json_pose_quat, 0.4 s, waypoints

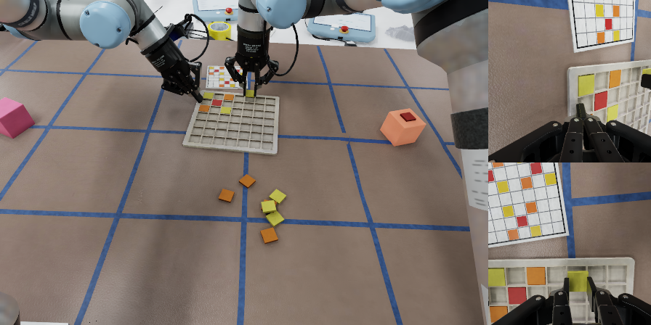R 687 -8 37, 1 0 -100, -8 -100 0, 24. L 670 129 20, -4 -54 -84, -7 -83 55, 0. Camera 14 7 500, 67 -1 -75, 3 -100 3
{"right": {"position": [0.687, -0.008, 0.037], "rotation": [0.000, -0.999, 0.041, -0.003], "gripper": 0.024}, "left": {"position": [0.670, 0.129, 0.020], "rotation": [0.285, 0.958, -0.040, -0.008], "gripper": 0.000}}

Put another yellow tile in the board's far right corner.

{"right": {"position": [0.688, -0.008, 0.034], "rotation": [0.000, -0.999, 0.038, -0.002], "gripper": 0.000}, "left": {"position": [0.669, 0.130, 0.018], "rotation": [0.284, 0.958, -0.039, -0.011]}}
